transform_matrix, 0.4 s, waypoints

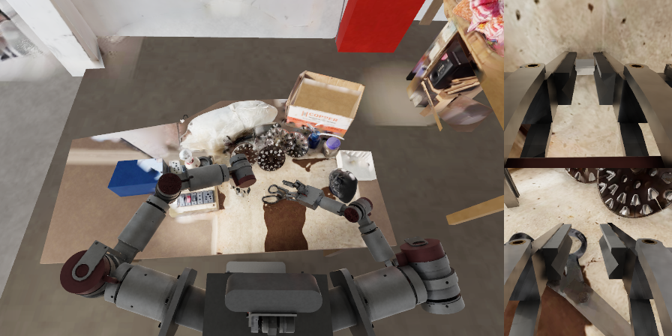R 427 -113 59, 52 66 -54, 79 -62 0, 27. L 406 85 15, -1 0 -100, -38 -92 0, 16. Camera -2 38 1191, 42 0 -91, 0 -100 1
right matrix: 0.331 0.786 0.522 0.427 0.422 -0.618 0.663 -0.113 0.844 0.001 -0.536 0.059; gripper: 0.027
left matrix: 0.925 -0.380 -0.006 0.406 -0.380 -0.925 0.004 0.085 -0.008 -0.002 -1.000 0.015; gripper: 0.016

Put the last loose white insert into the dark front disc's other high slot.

right matrix: 0.331 0.787 0.521 0.428 0.421 -0.617 0.664 -0.113 0.844 0.000 -0.536 0.059
left matrix: 0.805 -0.490 0.334 0.425 -0.433 -0.871 -0.234 0.059 0.405 0.044 -0.913 0.026; gripper: 0.014
